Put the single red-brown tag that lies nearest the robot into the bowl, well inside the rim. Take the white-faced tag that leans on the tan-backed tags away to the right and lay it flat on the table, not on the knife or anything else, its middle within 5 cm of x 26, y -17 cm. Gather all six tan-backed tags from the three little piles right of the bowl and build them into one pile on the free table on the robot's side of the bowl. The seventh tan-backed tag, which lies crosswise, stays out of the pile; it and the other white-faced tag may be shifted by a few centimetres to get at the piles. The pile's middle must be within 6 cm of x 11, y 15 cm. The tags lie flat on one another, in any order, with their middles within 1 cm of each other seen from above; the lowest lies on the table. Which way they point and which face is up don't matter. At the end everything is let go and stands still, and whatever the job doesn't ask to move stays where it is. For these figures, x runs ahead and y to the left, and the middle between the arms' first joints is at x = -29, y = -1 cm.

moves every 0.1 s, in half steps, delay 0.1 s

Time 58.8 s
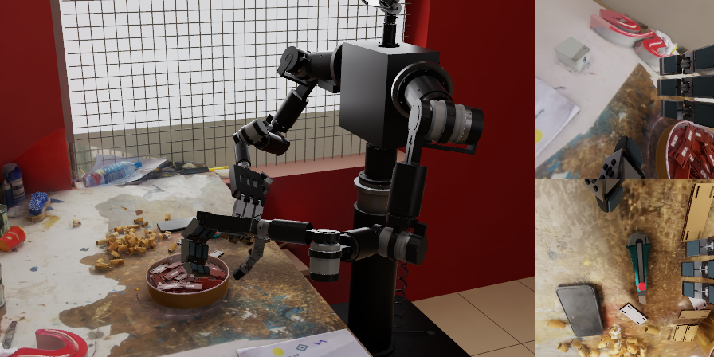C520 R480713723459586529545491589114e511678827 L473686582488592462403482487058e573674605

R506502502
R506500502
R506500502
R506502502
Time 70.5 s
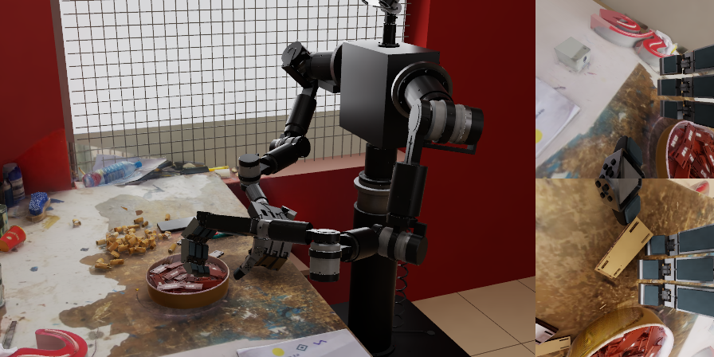C520 R504719654473596501534508594024e526662766 L473686582488592462403482487058e573674605

hold
hold
hold
hold
R500500500500500500519
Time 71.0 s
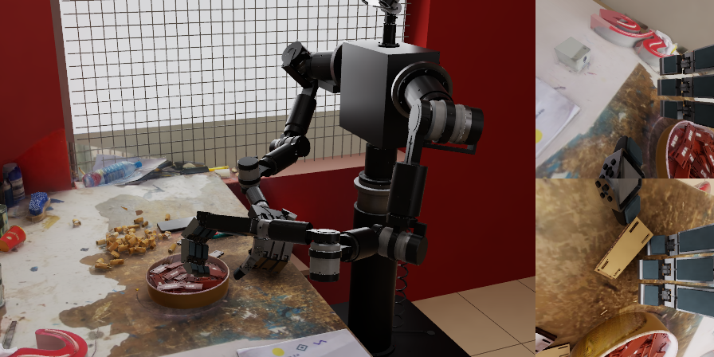C520 R505719654473596501534508594024e526662765 L473686582488592462403482487058e573674605

R500500500500500500519
R502500501500500500506
hold
hold
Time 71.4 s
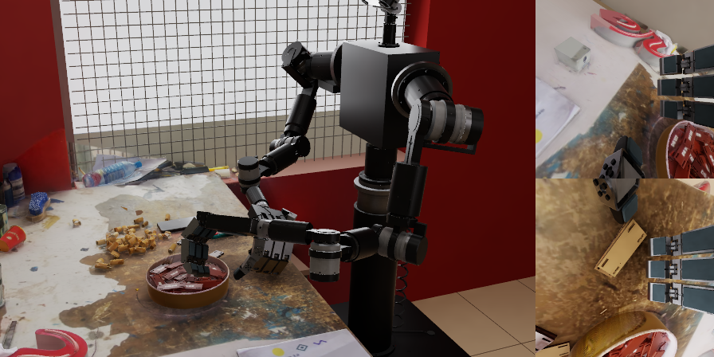C520 R504719654473596501534509594043e526662766 L473686582488592462403482487058e573674605

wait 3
R499498502
R499494504
R499456504
R499420502
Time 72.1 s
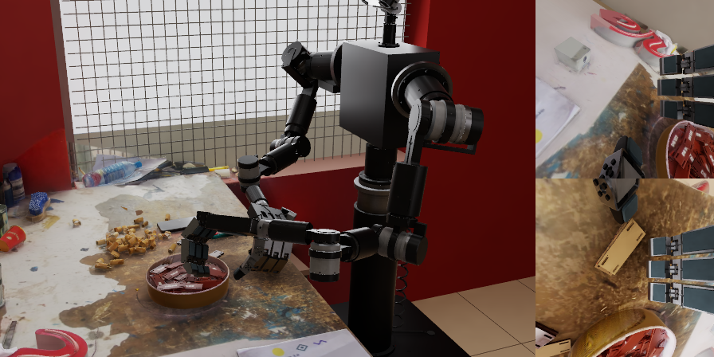C520 R504715655474597501534508594043e527662766 L473686582488592462403482487058e573674605

R500448500
R498486499e495506507
R502500501e493508508
hold
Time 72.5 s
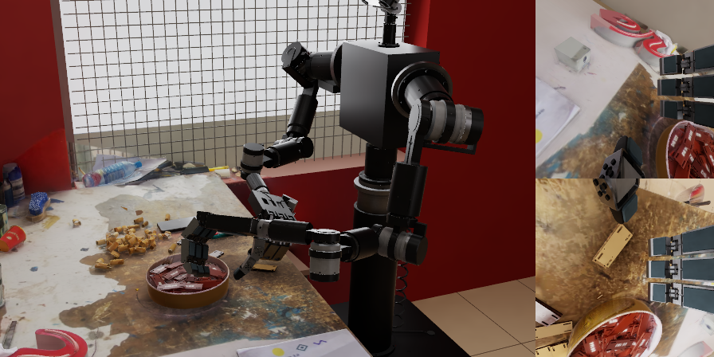C520 R505708654473596501533509594043e529663766 L473686582488592462403482487058e573674605

hold
hold
hold
hold
R482486508500500500540
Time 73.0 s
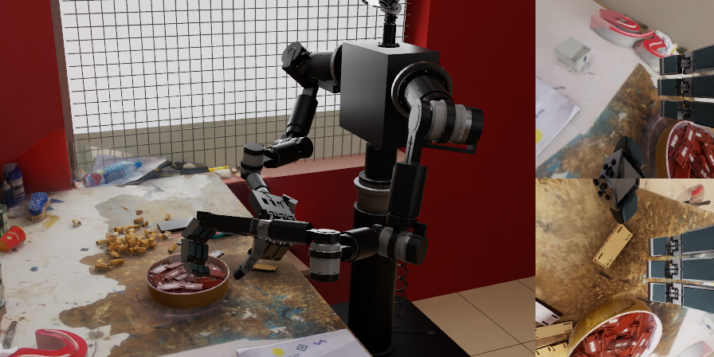C520 R505707654473596500533509594043e528663767 L473686582488592462403482487058e573674605

R464472517500500500540
R472480511499500502540
R490494503499500502531
R500500500500500500513
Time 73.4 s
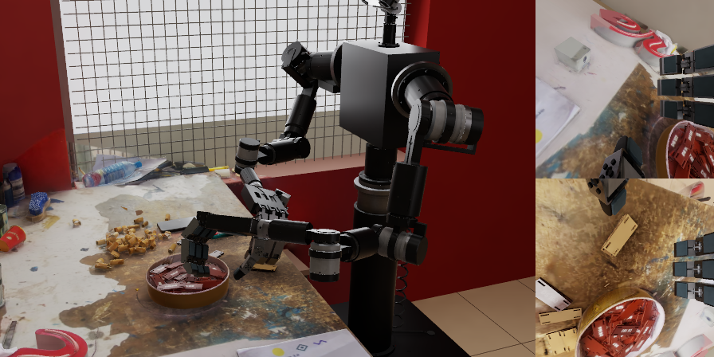C520 R499704656473596500534509594114e527663767 L473686582488592462403482487058e573674605

hold
hold
hold
R460500517502506501500e485504507
R365494562508522503500e447512530
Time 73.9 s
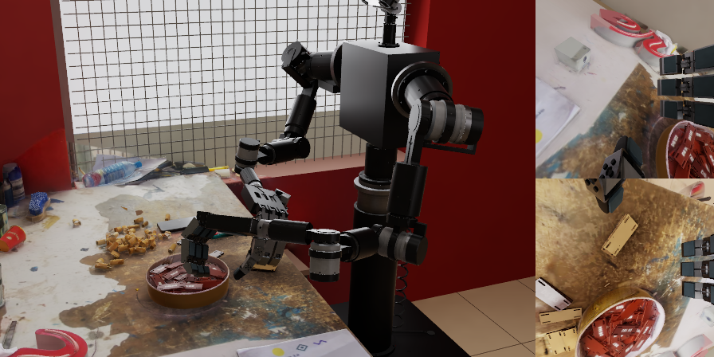C520 R499704657474596501534508594114e523664770 L473686582488592462403482487058e573674605

R269480614511540504500e410520555
R228458650511548506500e393516572
R259444653506544506500e403508573
R345454610504530508500e436502553
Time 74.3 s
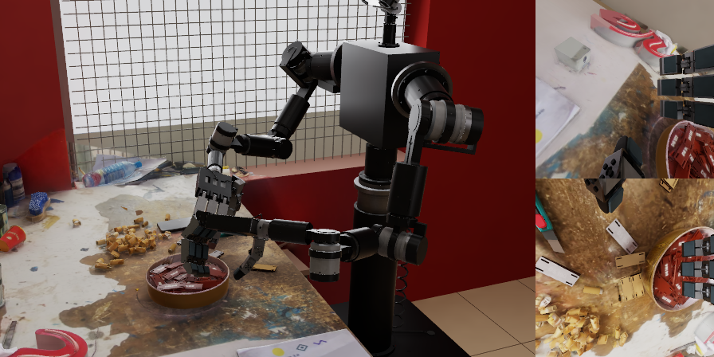C520 R448696685474595516562504578114e509666779 L473686582488592462403482487058e573674605

R437482550503512503500e474500525
R488498509
hold
hold
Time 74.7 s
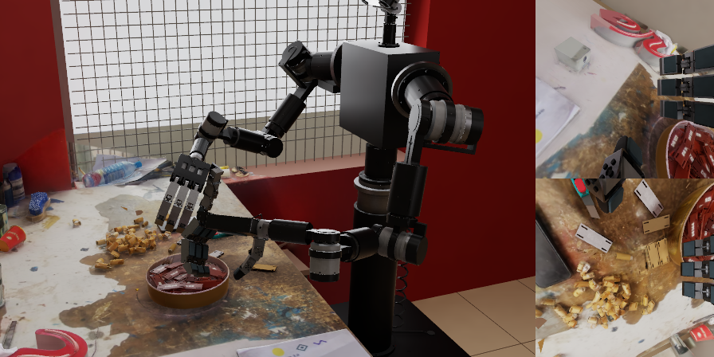C520 R440694691473595518566504575114e502666784 L473686582488592462403482487058e573674605

hold
R500508494501502498500e496498501
R493526478506504494500e480490497
R479548471514510490500e460478492
R460560481519516490500e452470491
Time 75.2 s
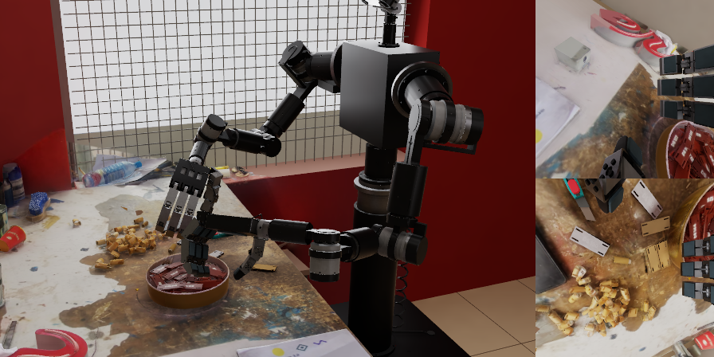C520 R440699687479595524568497573114e499664783 L473686582488592462403482487058e573674605

R449558499518518492500e454470492
R457538506512514496500e468478495
R480514503506506500500e485490499
R496502501
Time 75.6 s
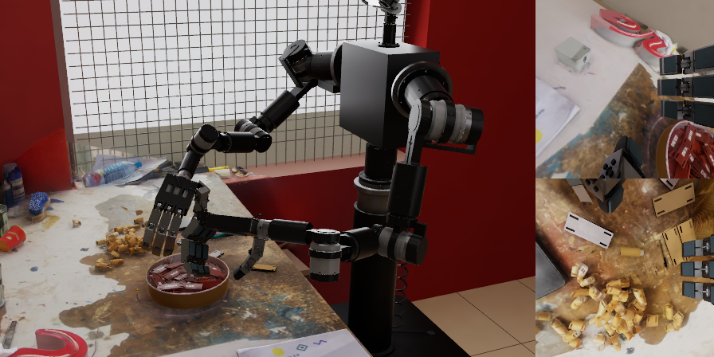C520 R432708687485593535574487565114e493660782 L473686582488592462403482487058e573674605

hold
hold
hold
R499512496e496498499
R497538490e492494497
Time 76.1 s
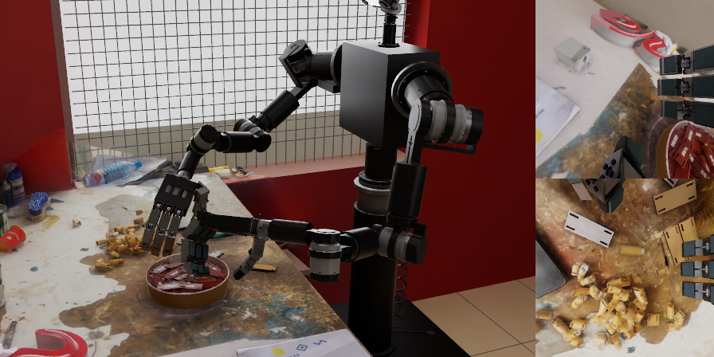C520 R432709687485592535574487566114e492660782 L473686582488592462403482487058e573674605

R495544490e493492495
R498522495e497496497
R500504500
hold
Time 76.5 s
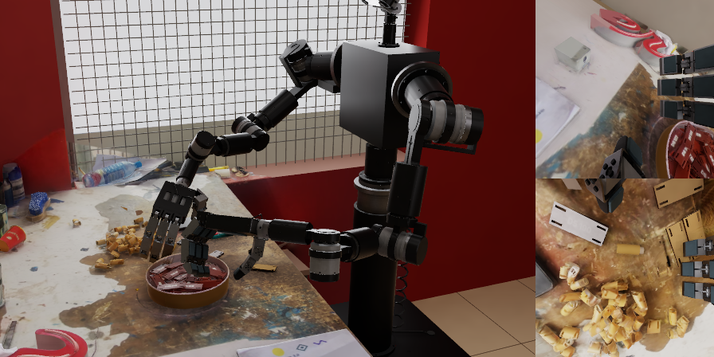C520 R431714685485593535575487565114e491659781 L473686582488592462403482487058e573674605

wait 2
R500502500e499500502
R500506500e499500504
R500506500e499500502
Re499500502
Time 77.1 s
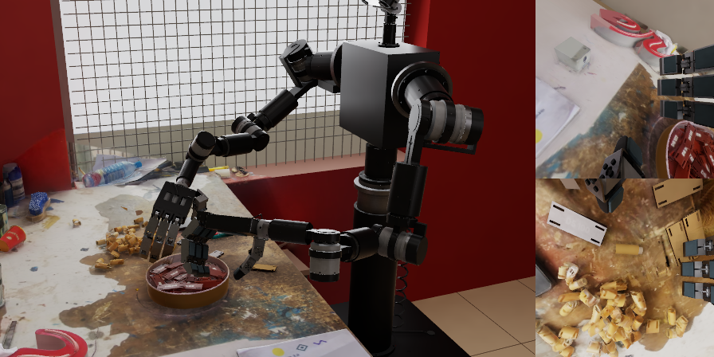C520 R431714685485593534575488566114e491659781 L473686582488592462403482487058e573674605

hold
hold
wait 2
R498502512
R496502524499500502500
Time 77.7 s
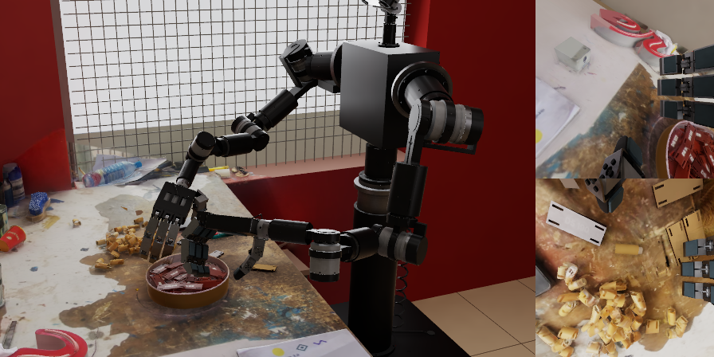C520 R431714685485593534575488566114e491659783 L473686582488592462403482487058e573674605

R494502530
R496502528501500503500
R494500528
R494500528503500503500
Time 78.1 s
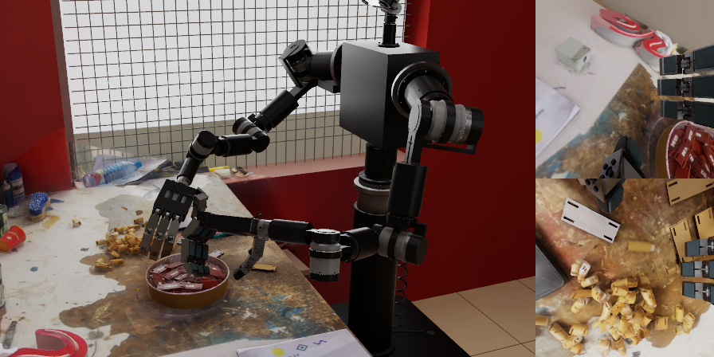C520 R430714691483593534575489566114e491662787 L473686582488592462403482487058e573674605

R494500530
R494502528
R495502526501500503500
R496502524
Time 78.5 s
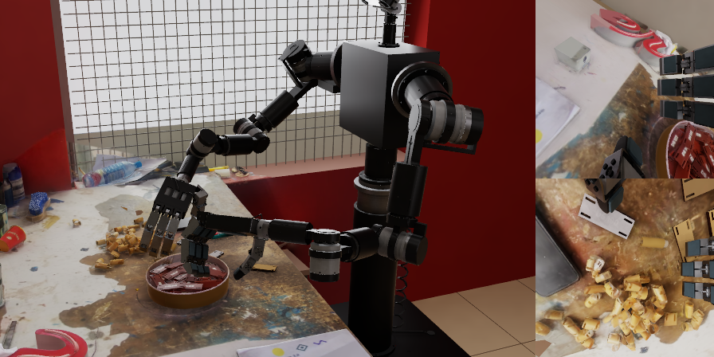C520 R429714696482592535575490565114e491664791 L473686582488592462403482487058e573674605

R496502522
R495502519501500503500
R496500518
R497500514
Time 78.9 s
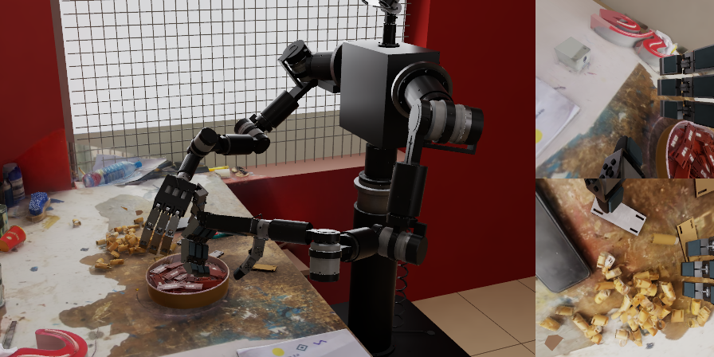C520 R428714700481591536575490565114e491665794 L473686582488592462403482487058e573674605

R500502506
hold
R500472500
R500444500
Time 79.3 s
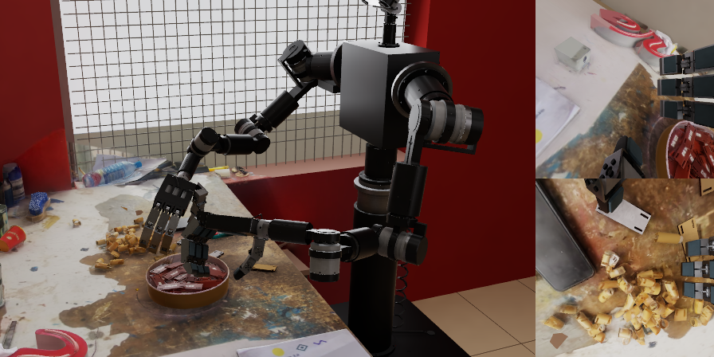C520 R428713702481591536575489565114e491666795 L473686582488592462403482487058e573674605

R497462501
R497490501
hold
hold
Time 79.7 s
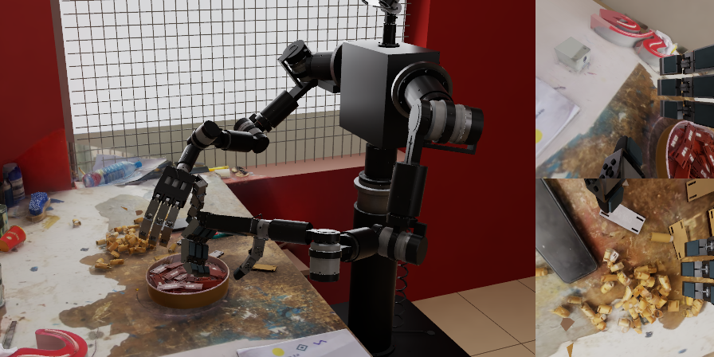C520 R428707701481591536575490565114e490665795 L473686582488592462403482487058e573674605

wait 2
R498500495502498501500e496494494
R490504481503492503500e478480484
R477506470507486505500e459460472
R460498469507484505500e447444464
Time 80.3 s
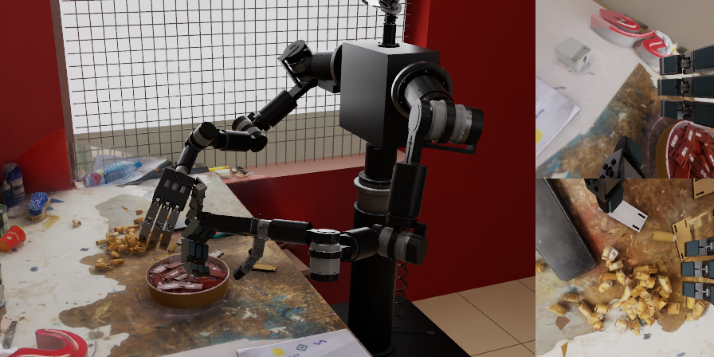C520 R426710699477589539571489569114e486661793 L473686582488592462403482487058e573674605

R446488478506488506500e448440466
R447484487504492508500e458446474
R462486495502496505500e474464484
R485492499e489486494
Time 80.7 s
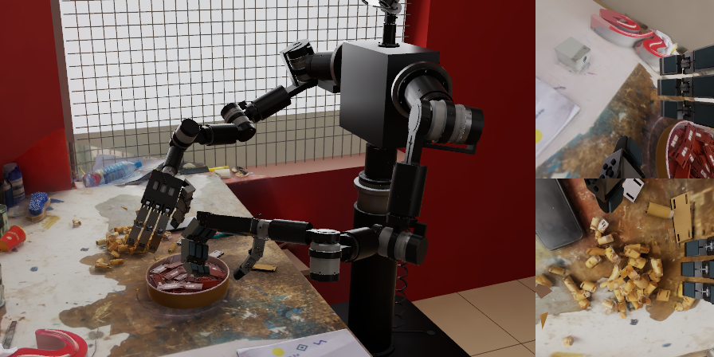C520 R415708697470587540567490573114e478651787 L473686582488592462403482487058e573674605

R498496499
hold
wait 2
R502514494e501498496
R504538489500498500500e501492485
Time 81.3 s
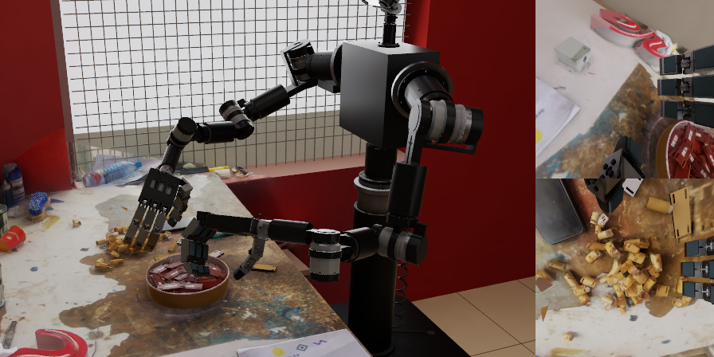C520 R415708696469586540567490573114e477649786 L473686582488592462403482487058e573674605

R503540491e502490482
R502518494e502494490
R501504496
hold
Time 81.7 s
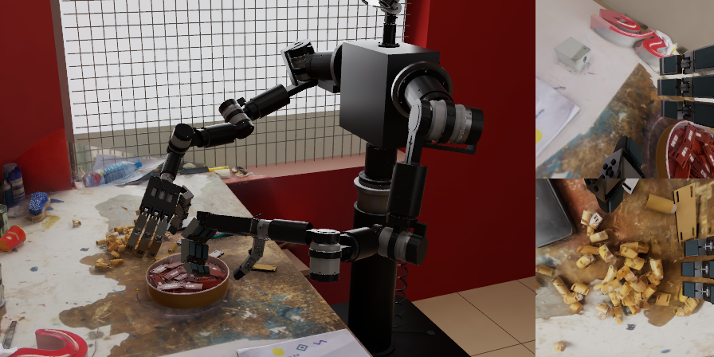C520 R416713695469587540566490574114e477649784 L473686582488592462403482487058e573674605

hold
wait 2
R503500503
R509500505
R513502511500490500500
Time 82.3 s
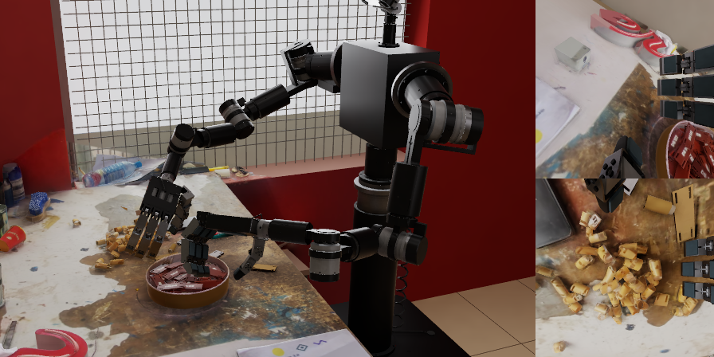C520 R417713694469587539566490574114e477649785 L473686582488592462403482487058e573674605

R514502516500480500500
R515500516500478500500
R516498514498480499500
R509500510499488497500
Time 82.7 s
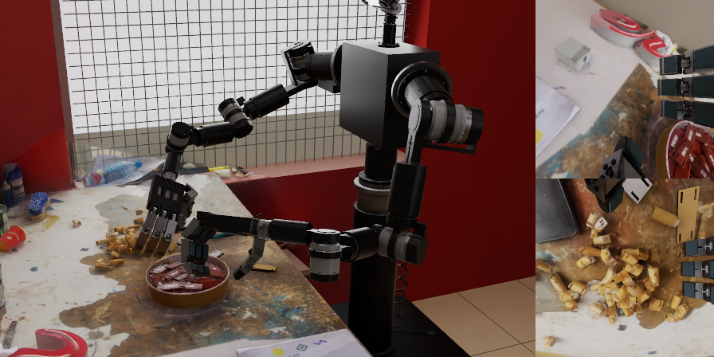C520 R419713697462586534554491583114e476648786 L473686582488592462403482487058e573674605

R510500508501488498500e497486486
R512500509500484500500
R512500509501486498500
R510500508501490498500
